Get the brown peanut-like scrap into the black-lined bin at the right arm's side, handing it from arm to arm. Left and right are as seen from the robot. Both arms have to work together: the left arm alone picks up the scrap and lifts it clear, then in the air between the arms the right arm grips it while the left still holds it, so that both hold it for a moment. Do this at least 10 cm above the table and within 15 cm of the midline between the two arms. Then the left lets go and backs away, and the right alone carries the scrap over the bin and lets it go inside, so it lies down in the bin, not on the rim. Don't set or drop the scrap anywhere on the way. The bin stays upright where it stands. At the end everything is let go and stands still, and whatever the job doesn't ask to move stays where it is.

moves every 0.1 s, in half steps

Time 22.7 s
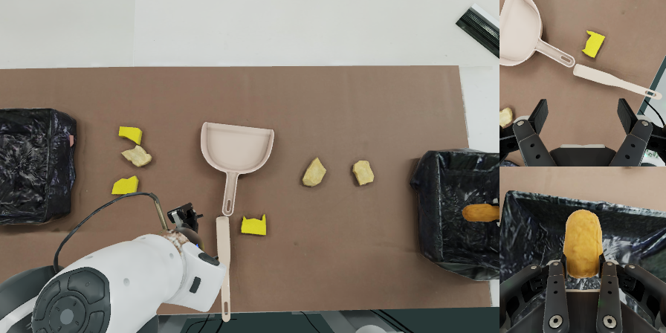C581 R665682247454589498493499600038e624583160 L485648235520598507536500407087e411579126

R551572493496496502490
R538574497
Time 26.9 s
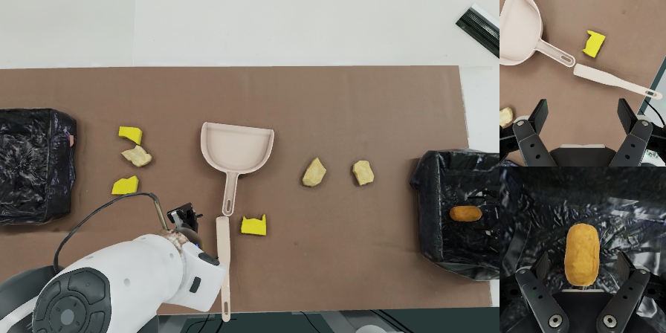C581 R672703246453588496492500600088e629588172 L485648235519598507536500407087e411579126

hold
hold
R520458500
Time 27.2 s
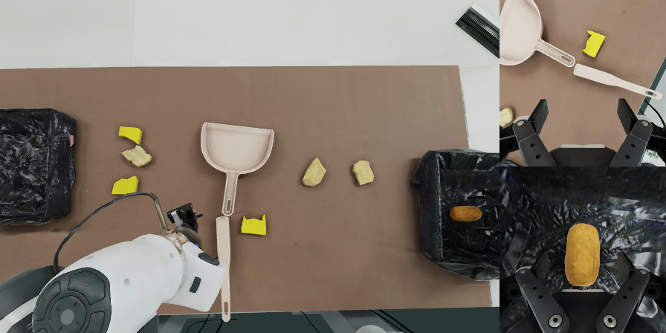C581 R672703246453588496492500600088e629589172 L485648235519598507536500407087e411579126

R537414504
R537370504
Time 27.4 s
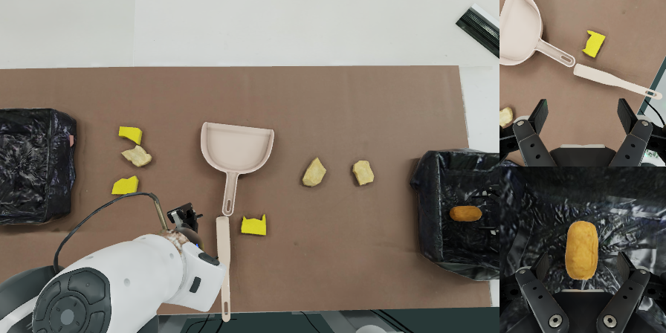C581 R674699247454589495491501600088e629588171 L485648235519598507536500407087e411579126

R533342501
R520330496
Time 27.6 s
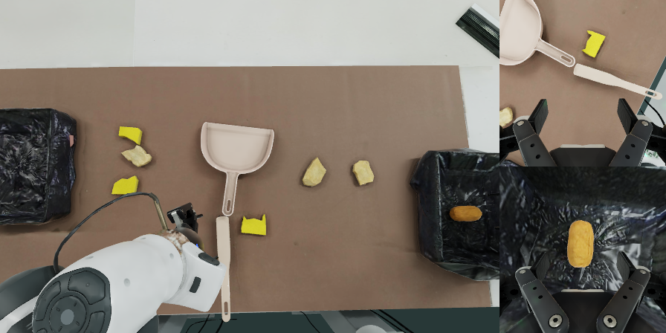C581 R677688247454589495491501600088e629587169 L485648235519598507536500407087e411579126

R508328492
R500378491
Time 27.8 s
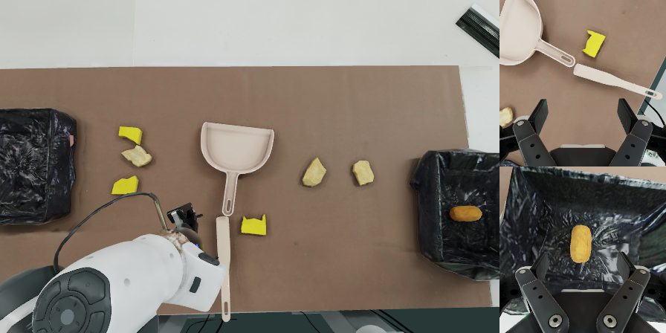C581 R678676248454589495492501600088e629586166 L485648235519598507536500407087e411579126

R499428492
R498472490
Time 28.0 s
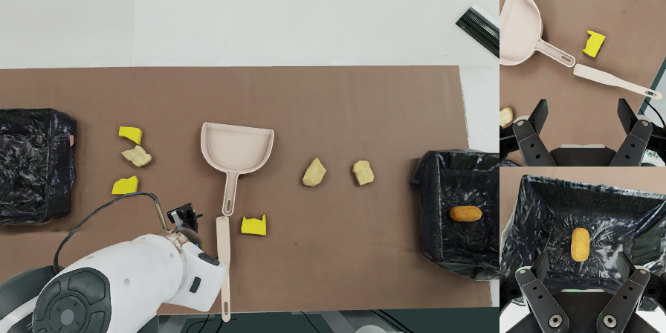C581 R678670248454589496492500600088e628585165 L485648235519598507536500407087e411579126

R498494490
R498498490
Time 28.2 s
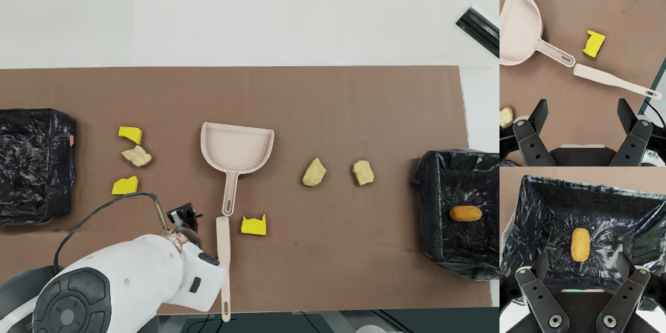C581 R678670248454589496492500600088e628585165 L485648235519598507536500407087e411579126

R498498490
R500498491
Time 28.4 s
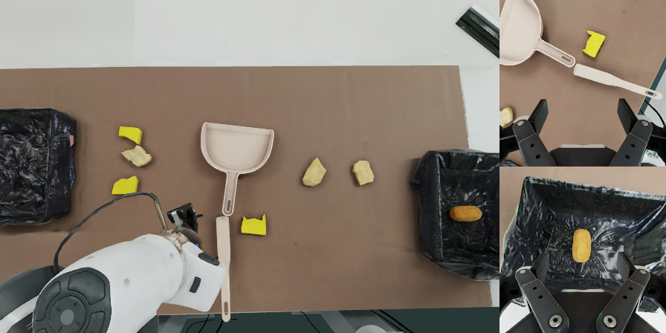C581 R677670247454589495492501600088e628585165 L485648235519598507536500407087e411579126

R502498495
hold
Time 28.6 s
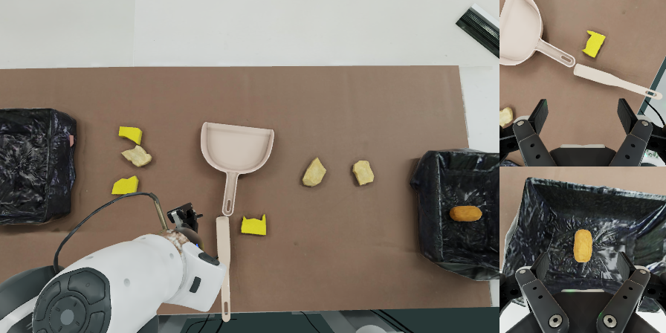C581 R677670246453588495492501600088e628585165 L485648235519598507536500407087e411579126

hold
hold
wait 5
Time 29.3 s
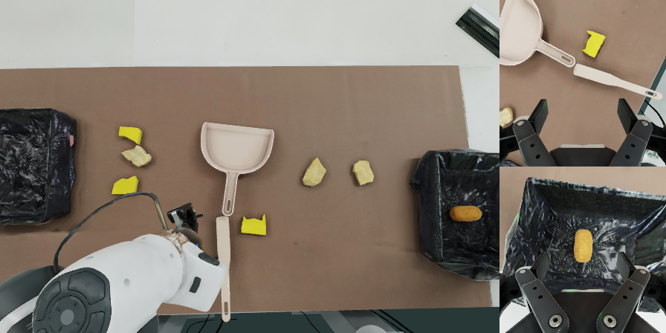C581 R678670246453588495492501600088e628585164 L485648235519598507536500407087e411579126

hold
hold
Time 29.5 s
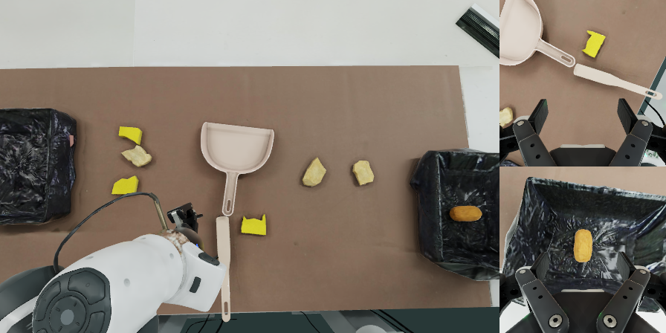C581 R678670246453588495491501600088e628585164 L485648235519598507536500407087e411579126

hold
hold
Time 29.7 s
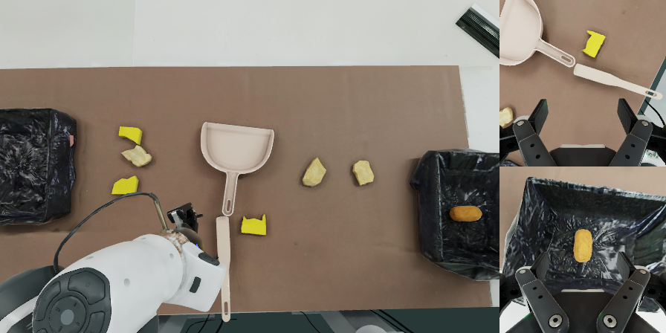C581 R678670246453588495491501600088e628585164 L485648235519598507536500407087e411579126

hold
hold
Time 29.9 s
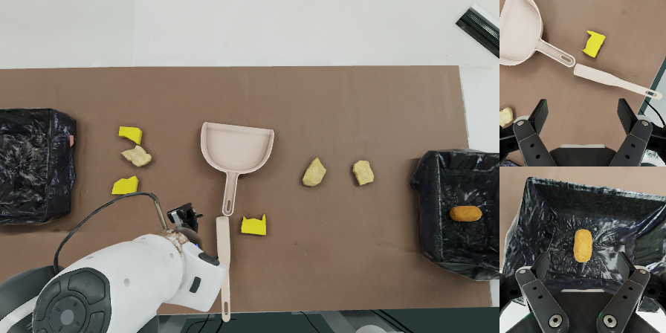C581 R678670246453588495491501600088e628585164 L485648235519598507536500407087e411579126

done
